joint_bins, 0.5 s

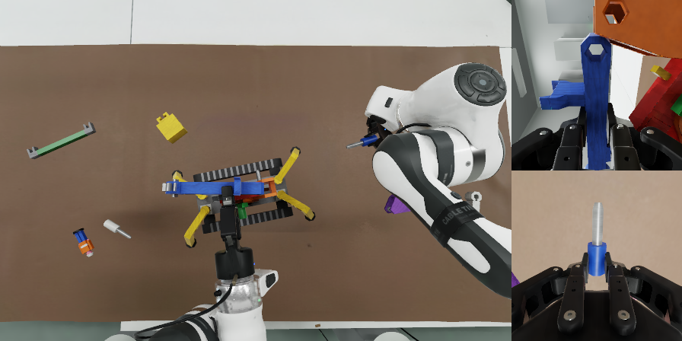R joints 3 20 5 -108 -3 129 -97, 623 -313 64, 0 0 -100, 95 31 0, 22. L joints 36 -91 -95 -147 -21 181 16, 479 55 212, 99 11 -5, -5 0 -100, 21. Camera 462 0 748, 11 0 -99, 0 -100 0

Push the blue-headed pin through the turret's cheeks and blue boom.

128 128 128 128 128 128 128 1 123 117 130 137 143 101 111 0
